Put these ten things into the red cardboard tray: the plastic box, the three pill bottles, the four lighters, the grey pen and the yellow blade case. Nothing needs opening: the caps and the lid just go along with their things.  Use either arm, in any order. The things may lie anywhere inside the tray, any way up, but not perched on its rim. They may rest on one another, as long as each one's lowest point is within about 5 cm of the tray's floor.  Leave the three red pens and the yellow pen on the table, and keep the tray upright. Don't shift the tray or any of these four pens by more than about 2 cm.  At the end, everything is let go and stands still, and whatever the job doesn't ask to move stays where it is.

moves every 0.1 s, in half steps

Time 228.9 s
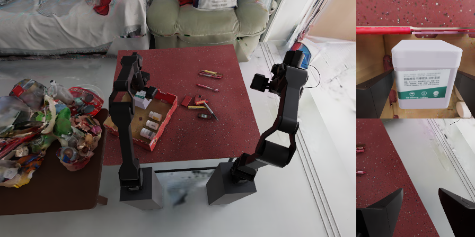C560 R598668380521586546592498462050 L448708401503600500591498458078

hold
hold
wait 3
L502472498
L506442498
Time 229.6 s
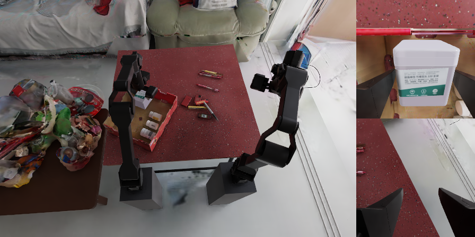C560 R598668380521586546592498462050 L448705401502600500591498458077

L537422490502494498500
L567416483504490496500
L605444475504478496460
L628472473504470494460
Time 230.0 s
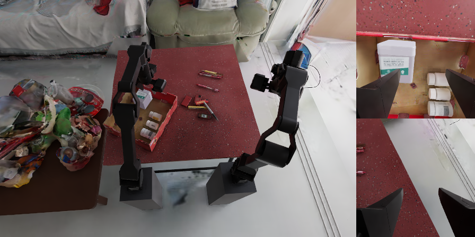C560 R598668380521586546592498462050 L463692398503600502595498468053

L640494469506460492462
L638496469506456492483
L636498471507452490505
L636498471507450488500
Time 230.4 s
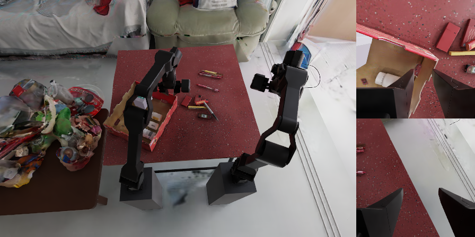C560 R598668380521586546592498462050 L491691392505600508600495498025

L636498471507450488500
L638502471507448488500
L638508471507452488500
L638512471505454486500
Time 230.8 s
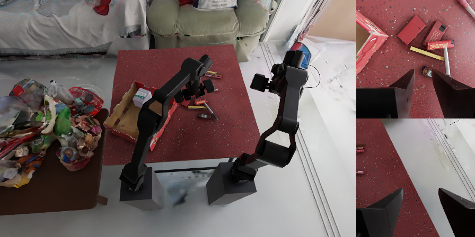C560 R598668380521586546592498462050 L519692386507599515594488532024

L630526473503462488500
L624540474503468490500
L587548483502480494500
L550548493502488496500
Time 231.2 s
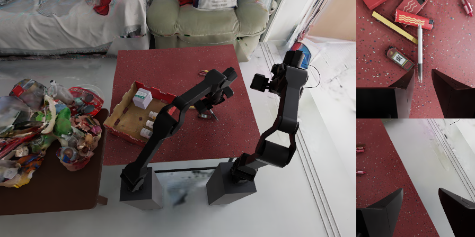C560 R598668380521586546592498462050 L540699382508598518586484548024

L516528501
L504510500
hold
hold
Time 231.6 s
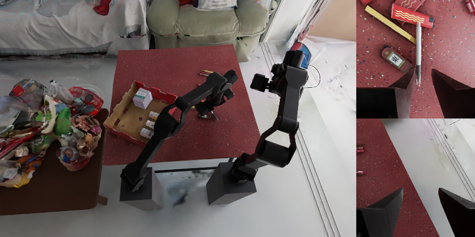C560 R598668380521586546592498462050 L541703382508598519585483550024

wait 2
L498522506496500504500
L497544514494498506500
L497556516494498506500
L501558512496498504500
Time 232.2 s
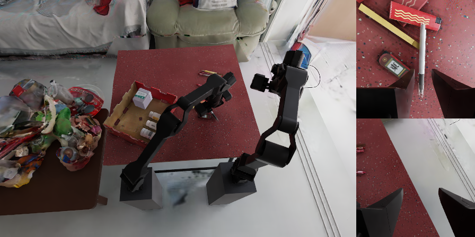C560 R598668380521586546592498462050 L540710384505599516585487552024

L504546508
L502536506
L500520504500500500476
L500508500500500500476
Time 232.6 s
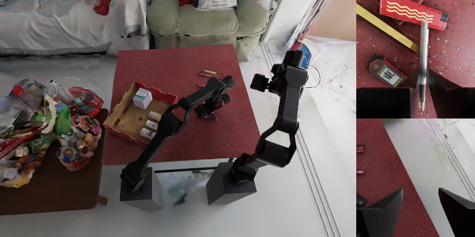C560 R598668380521586546592498462050 L541717386504599516585488552009

L500502500500500500490
L500500500500500500494
L500486500500500500494
L498474500498500500494
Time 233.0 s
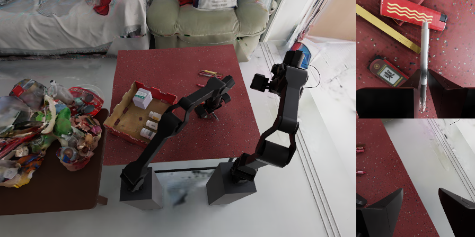C560 R598668380521586546592498462050 L541715386504599516585488552007

L500448500504500496494
L500430498508502492494
L500452500506500494494
L498484500
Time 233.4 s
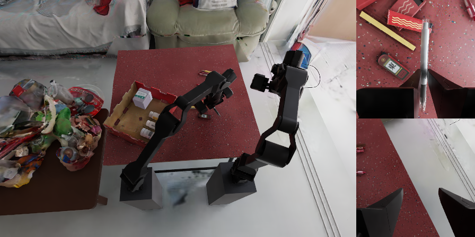C560 R598668380521586546592498462050 L541705386508598519585483551007

hold
L500504500
hold
hold
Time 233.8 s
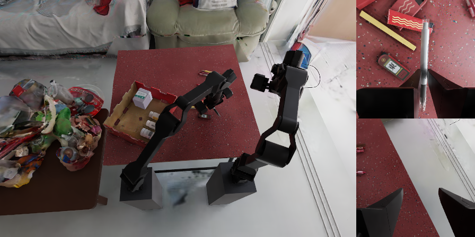C560 R598668380521586546592498462050 L541706386507598519585484551007

hold
hold
L474480495500504500494
L450460491500508502494
L406444489500520506494
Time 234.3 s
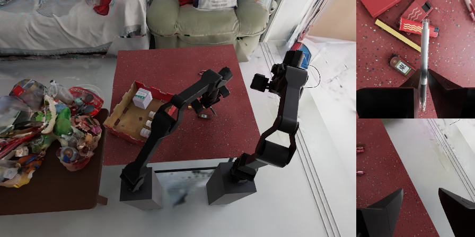C560 R598668380521586546592498462050 L534701384507598518587485548007

L377442486500530508494
L355456482497540512494
L353470482497546512494
L351486480495552514494
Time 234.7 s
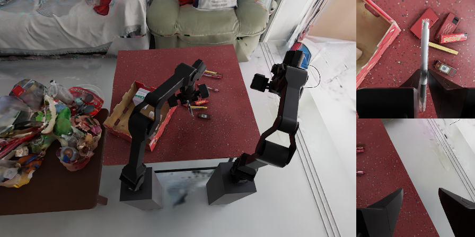C560 R598668380521586546592498462050 L505692381506599514597491521007

L351494480493554512494
L351498482493556512494
L351502480493556512494
L351508480495552510494
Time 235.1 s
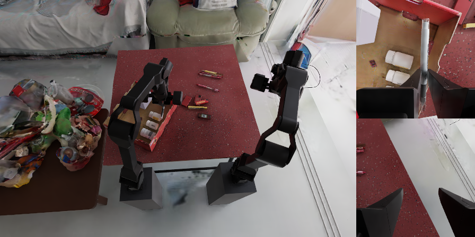C560 R598668380521586546592498462050 L475691376504600507599497484007

L351514480496546508494
L377550486496538508494
L404582491496530506494
L450602495498518502494
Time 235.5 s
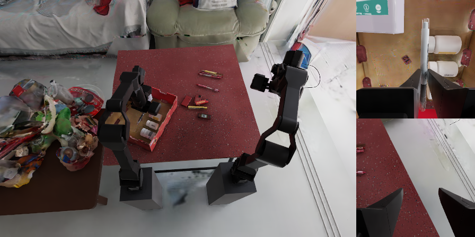C560 R598668380521586546592498462050 L452703373503600503592498460007

L480604501500510500494
L500584504
L500562502
L500530504500500500514
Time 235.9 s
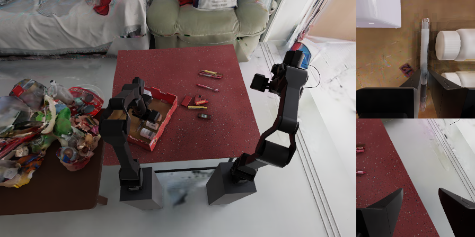C560 R598668380521586546592498462050 L451718373503600503591498458007

L500512502500500500513
L500500502500500500512
hold
hold
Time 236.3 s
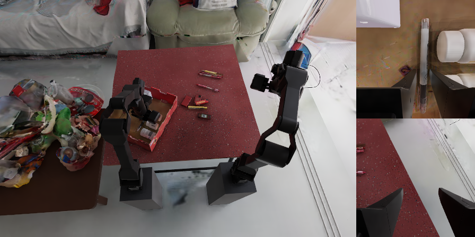C560 R598668380521586546592498462050 L451718373503600502591498458019

hold
hold
L500468500
L500438498
L500394498
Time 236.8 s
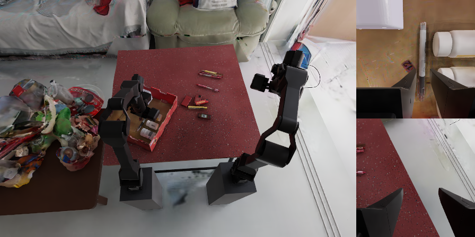C560 R598668380521586546592498462050 L451710373503600502591498458019

L502368496
L529370512504502500531
L555388523504502498531
L594430543504504496517
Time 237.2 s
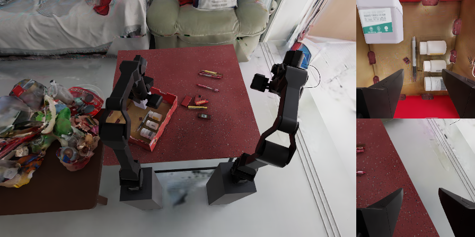C560 R598668380521586546592498462050 L459686377504600504590498457052

L617464556
L633490563504504496500
L631496563504502496500
L629512563506502496500
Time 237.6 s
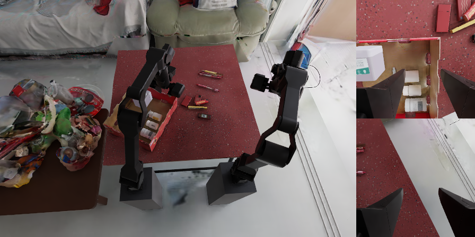C560 R598668380521586546592498462050 L481684388506600507589498454049

L629522563508502496500
L611558554508502496500
L594584549506502496500
L554586531500500500500
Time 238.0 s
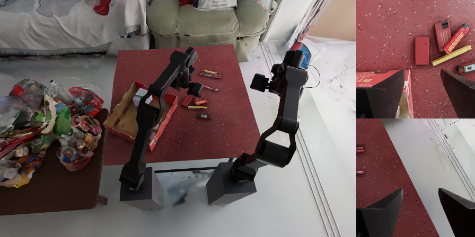C560 R598668380521586546592498462050 L505698400508599510588498453049

L525570515496500502500
L506536504
L502512500
hold
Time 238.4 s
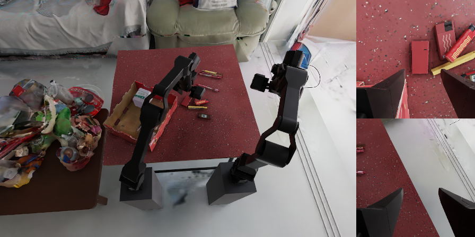C560 R598668380521586546592498462050 L507704401507599509588498453049

hold
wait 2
L502524506496500504500
L507546512494500506500
L505558510494500504500
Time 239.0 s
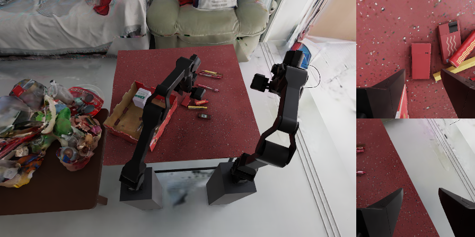C560 R598668380521586546592498462050 L507709402505600507588498453049

L504558506496500502500
L504548504
L502538502
L502520502498500500460
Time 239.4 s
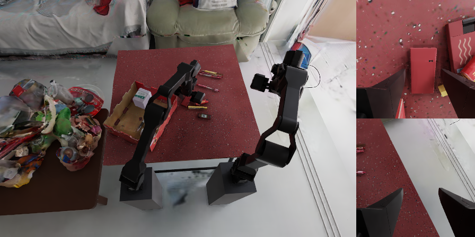C560 R598668380521586546592498462050 L508719403504600505588499453042

L500508502498500500460
L500502500500500500466
L500502500500500500471
L498486500500500500471
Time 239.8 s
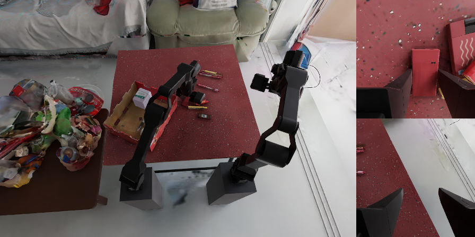C560 R598668380521586546592498462050 L508719403504600504588498453030

L500472500500500500471
L498448498506500498490
L498430498510500495490
L498454498508500496490
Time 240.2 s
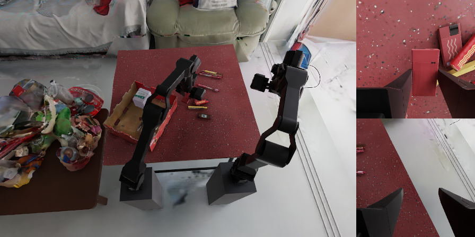C560 R598668380521586546592498462050 L508708403506599509588498453030

L500486500
L498504500
hold
hold
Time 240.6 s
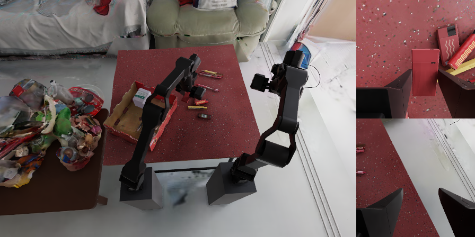C560 R598668380521586546592498462050 L508708403506599509588499453030

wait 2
L512470505508500494490
L526440509517500491490
L524414509523500487490
L516404507523498487490
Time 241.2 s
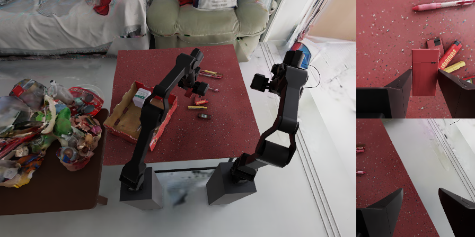C560 R598668380521586546592498462050 L512696404513597520588499452030

L461436484508498498490
L416468462496498508490
L379496446483496519490
L367504439475496525490
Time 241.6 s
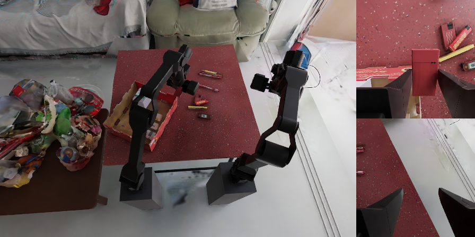C560 R598668380521586546592498462050 L495689397506599516589502454030

L361506433485496521490
L361504433497496516490
L363504437503496514490
L363504439503496514490
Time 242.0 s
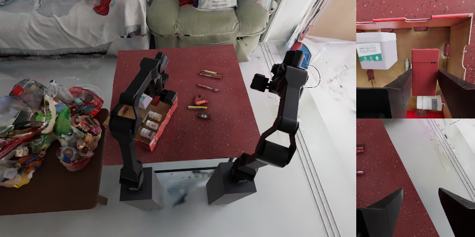C560 R598668380521586546592498462050 L467689383494599512589511456030

L363502437505496516490
L361504437505496516490
L363508437503496514490
L363512439503496512490
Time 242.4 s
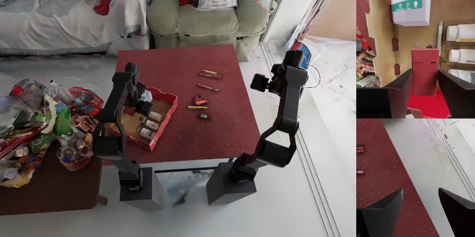C560 R598668380521586546592498462050 L439690370484598515589520459030

L389550448503498510490
L414584461502498508490
L455604482
L482604497
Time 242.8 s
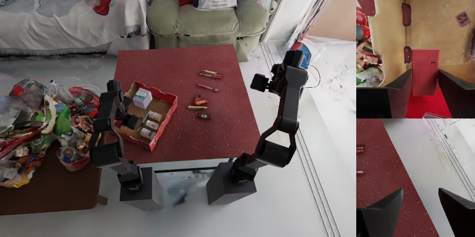C560 R598668380521586546592498462050 L425706363480597516588525460030

L500584502
L500560502
L500530502502500500514
L500512500500500500514
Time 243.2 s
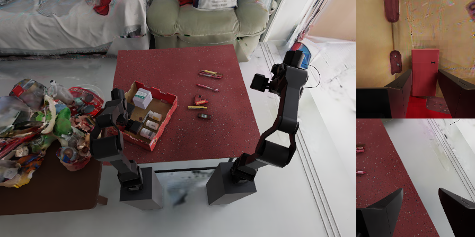C560 R598668380521586546592498462050 L425717363480597517588525460037

L500500502500500500513
hold
hold
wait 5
L500470498
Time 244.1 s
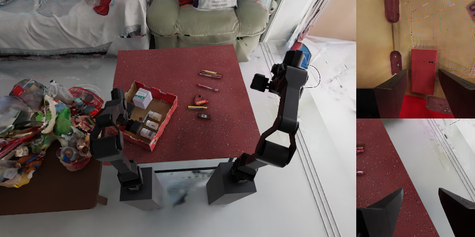C560 R598668380521586546592498462050 L425716364480597517588525460043

L500440498
L512400499498506500500
L522378499496514500500
L564394505494524500500
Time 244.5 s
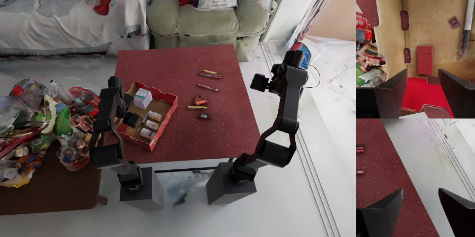C560 R598668380521586546592498462050 L428697364481597516585524454043

L600426509490532499500
L627464515488542499500
L637486517486548497500
L643498518484554497500
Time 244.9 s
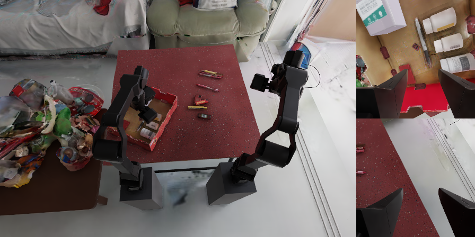C560 R598668380521586546592498462050 L453689367486598512568518429043

L645498518486558497500
L643504518486560497500
L643506520486562497500
L643512520488560495500
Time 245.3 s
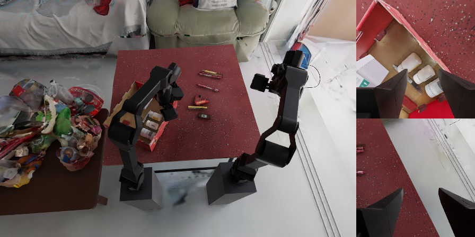C560 R598668380521586546592498462050 L481690372493600507533509406043

L643518520490560495500
L643526520492554494500
L641532517492552494500
L637538517494544494500
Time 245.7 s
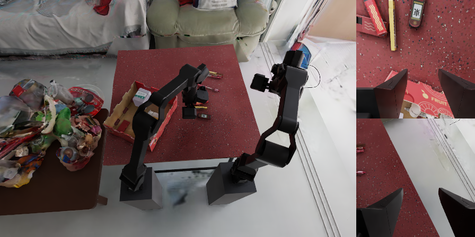C560 R598668380521586546592498462050 L509697376499600502497502400043

L633542519496536496500
L601536513496524498500
L572526510498514498500
L534512506
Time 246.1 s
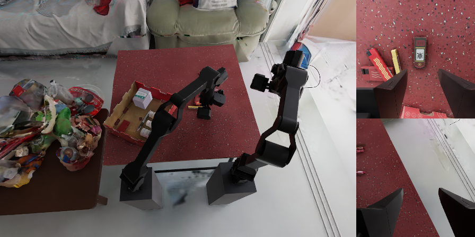C560 R598668380521586546592498462050 L527703379501600500482500402043

L512504503
hold
hold
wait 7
L504524500500500500493
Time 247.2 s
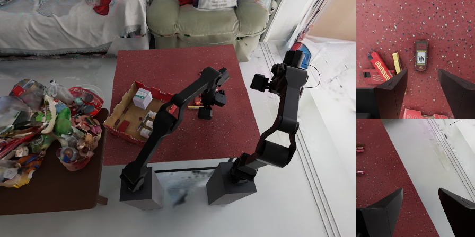C560 R598668380521586546592498462050 L528704379501600500481500402040

L510548499500500500493
L508562498
L504560500
L500548500
